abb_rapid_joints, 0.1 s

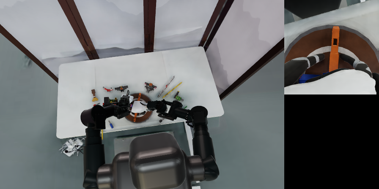R joints 66 -5 0 64 -107 9 11, 358 51 40, -24 7 -97, 21 98 2, 28, tips -30 130 184, -36 173 192, -34 130 137, -57 133 135, -75 133 133. L joints -93 3 39 -70 32 -2 28, 422 90 35, -38 -14 -91, 89 -34 -32, 32, tips 48 127 182, 55 174 190, 48 129 136, 70 130 131, 89 132 128. Camera 40 19 1244, 36 -2 -93, -8 -100 -2
T_ROB_R: MoveAbsJ [65.9,-4.7,-0.3,63.9,-107.0,9.0,11.1], vmax, fine, tool0;
T_ROB_R: g_MoveTo 27.6;
T_ROB_R: Set_thumb [-30.2,130.3,183.8];
T_ROB_R: Set_index [-35.8,173.4,192.1];
T_ROB_R: Set_middle [-34.4,130.3,137.1];
T_ROB_R: Set_ring [-57.1,132.6,135.4];
T_ROB_R: Set_little [-75.4,132.6,133.3];
T_ROB_L: MoveAbsJ [-92.7,3.0,38.8,-69.9,31.9,-1.8,27.9], vmax, fine, tool0;
T_ROB_L: g_MoveTo 31.6;
T_ROB_L: Set_thumb [47.9,126.9,182.2];
T_ROB_L: Set_index [54.5,173.7,190.1];
T_ROB_L: Set_middle [47.9,129.1,135.6];
T_ROB_L: Set_ring [69.5,130.2,131.0];
T_ROB_L: Set_little [88.6,132.1,128.1];

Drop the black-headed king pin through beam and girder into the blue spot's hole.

T_ROB_R: MoveAbsJ [66.4,-6.3,0.3,67.8,-106.5,10.3,9.2], vmax, fine, tool0;
T_ROB_R: g_MoveTo 32.7;
T_ROB_R: Set_thumb [-30.1,130.7,183.6];
T_ROB_R: Set_index [-35.7,172.8,191.9];
T_ROB_L: MoveAbsJ [-93.1,3.1,38.7,-70.2,31.7,-1.8,28.1], vmax, fine, tool0;
T_ROB_L: g_MoveTo 37.1;
T_ROB_L: Set_ring [69.5,130.2,130.9];
